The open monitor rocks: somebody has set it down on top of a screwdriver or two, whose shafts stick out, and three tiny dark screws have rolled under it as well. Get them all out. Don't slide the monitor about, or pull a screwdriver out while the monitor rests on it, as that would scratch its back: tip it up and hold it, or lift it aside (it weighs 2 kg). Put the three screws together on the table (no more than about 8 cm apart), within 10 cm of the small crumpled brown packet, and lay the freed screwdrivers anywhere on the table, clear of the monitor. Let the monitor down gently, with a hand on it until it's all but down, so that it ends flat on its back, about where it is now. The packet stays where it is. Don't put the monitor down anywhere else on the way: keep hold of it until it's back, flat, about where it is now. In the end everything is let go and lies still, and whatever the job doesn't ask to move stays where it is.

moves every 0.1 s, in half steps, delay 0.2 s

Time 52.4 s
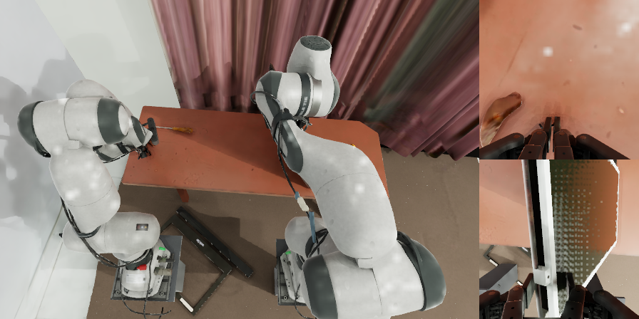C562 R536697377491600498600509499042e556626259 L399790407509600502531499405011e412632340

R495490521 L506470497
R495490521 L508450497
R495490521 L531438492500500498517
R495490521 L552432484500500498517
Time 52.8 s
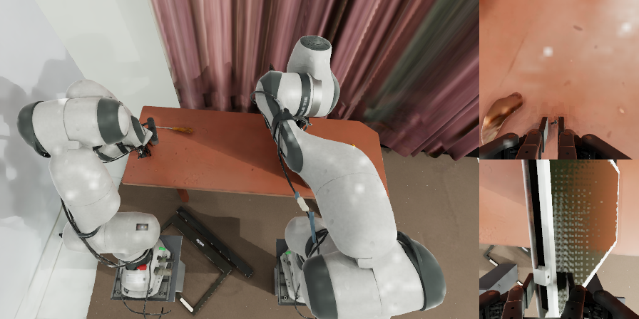C562 R536697377491600498600509499042e556626259 L399789408509600503531500405016e412631339

R495490521 L587446473499498496514
R495490521 L614464466
R495490521 L640480460497496496500
R495490521 L654488458497496494500
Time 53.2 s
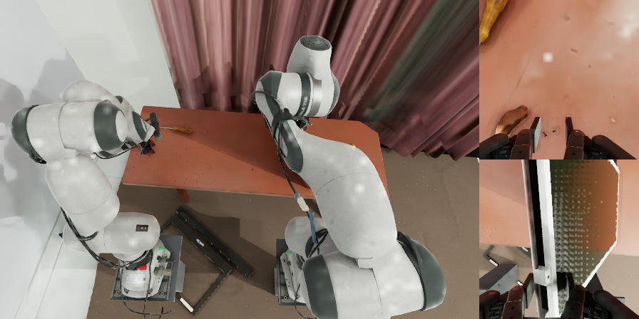C562 R536697377491600498600509499042e556626259 L405782409511599505530501405033e413628334

R495490521 L658490461499494494500
R495490521 L657490466501494496500
R495490521 L655490468503492495500
R495490521 L655490468503492495500
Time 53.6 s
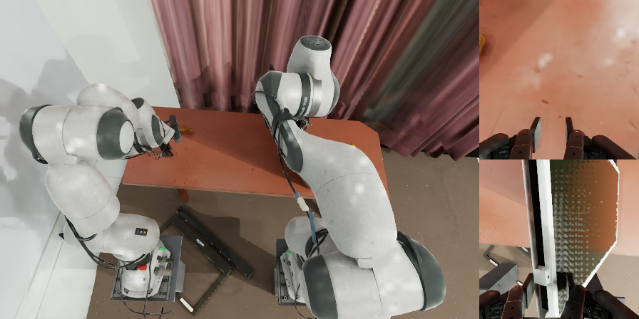C562 R536697377491600498600509499042e556626259 L429781404514599503528499404033e419626330

R495490521 L653492468503492495500
R495490521 L651492468503492495500
R495490521 L651494470503492495500
R495490521 L652498474503492495500
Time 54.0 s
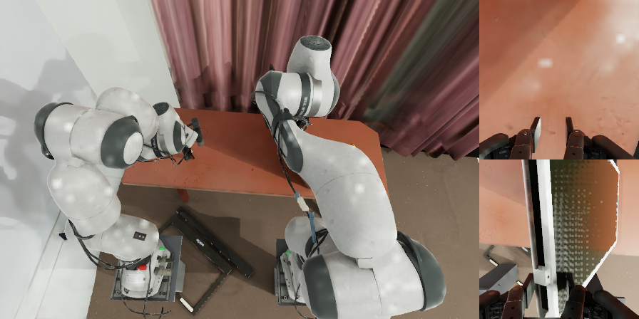C562 R536697377491600498600509499042e556626259 L454780401517598504528499404033e425626328

R495490521 L654500478503492493500
R495490521 L657504482501492494500
R495490521 L659508483501492494500
R495490521 L660512485501492494500
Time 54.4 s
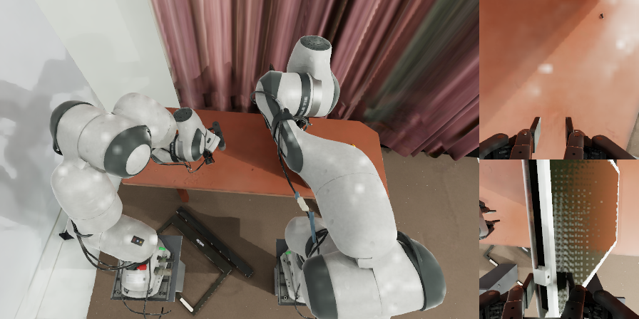C562 R536697377491600498600509499042e556626259 L474778396520598506528500404033e431626327

R495490521 L652520486501494496500
R495490521 L644528488501494496500
R495490521 L624538492
R495490521 L607546497
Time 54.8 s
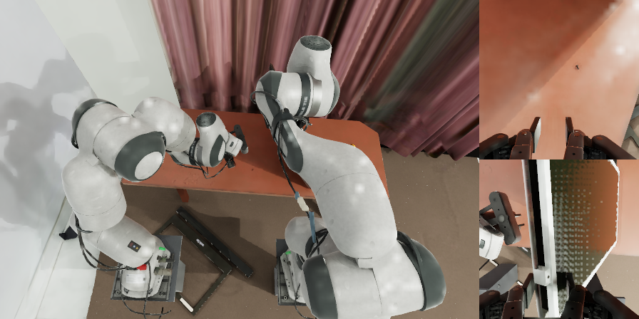C562 R536697377491600498600509499042e556626259 L500778392524597506529499404033e439629328

R495490521 L583550502
R495490521 L568552507
R495490521 L548546509
R495490521 L536538509
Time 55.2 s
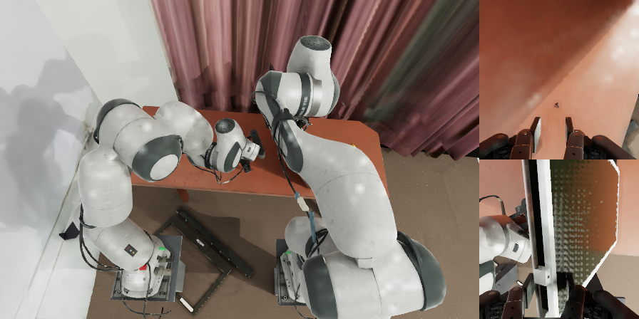C562 R536697377491600498600509499042e556626259 L516783389526596506529498404033e447634332

R495490521 L522526511
R495490521 L512516510
R495490521 L505510509
R495490521 L503506508
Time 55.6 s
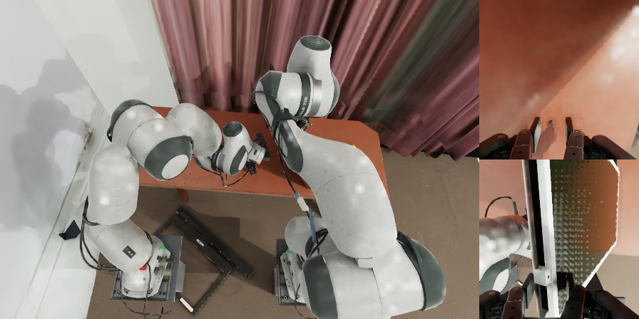C562 R536697377491600498600509499042e556626259 L520787389526597506530498405033e452638334

R495490521 L503506506
R495490521 L503506506
R495490521 L503506506
R495490521 L503506506
R495490521 L503506504
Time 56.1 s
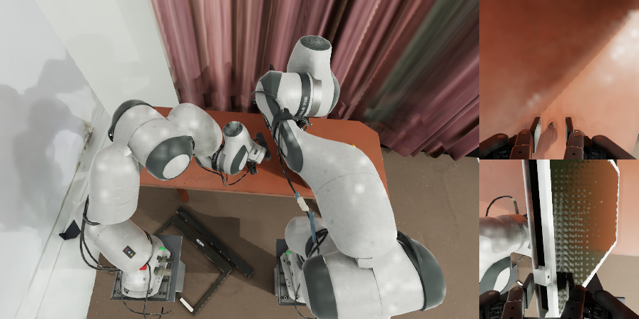C562 R536697377491600498600509499042e556626259 L521788390525597506530498405033e452639335

R495490521 L502504502
R495490521
R495490521
R495490521
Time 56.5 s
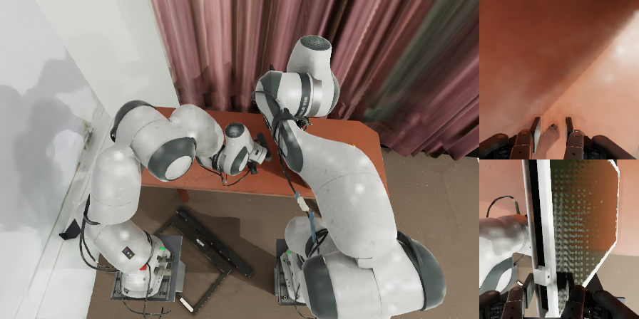C562 R536697377491600498600509499042e556626259 L521788390524597507531499405033e453639334

R495490521
R495490521
R495490521
R495490521 L500502498
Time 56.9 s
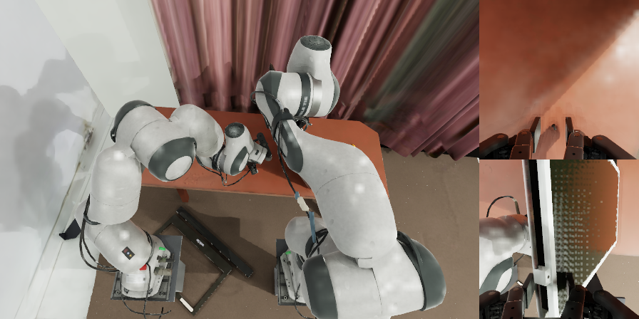C562 R536697377491600498600509499042e556626259 L521788391524597507531499405033e453639335

R495490521 L502506498
R495490521 L502508498
R495490521 L502510498
R495490521 L502512498
R495490521 L502512500
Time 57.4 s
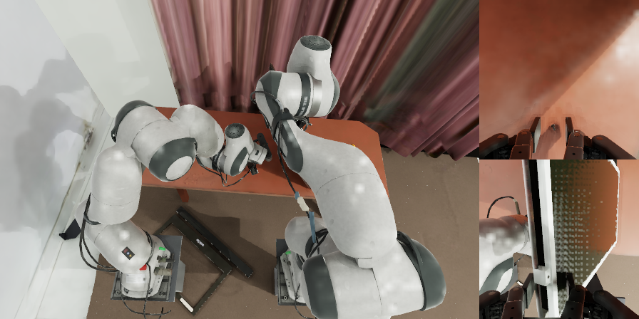C562 R536697377491600498600509499042e556626259 L521789390524597507531499405033e454640335

R495490521 L502510500
R495490521 L502510500
R495490521 L502508500
R495490521 L504508499
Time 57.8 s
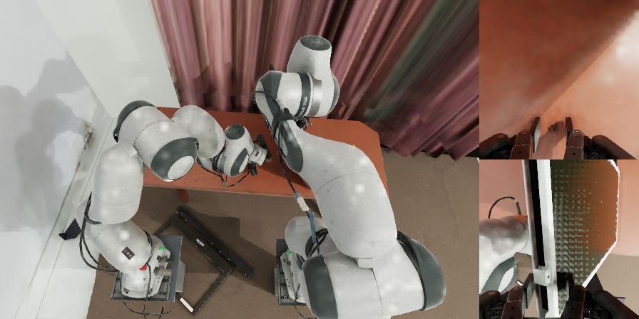C562 R536697377491600498600509499042e556626259 L521790390524597508532500405033e454640335

R495490521 L504506499
R495490521 L504506499
R495490521 L504506497500502498466
R495490521 L502506498500502498466
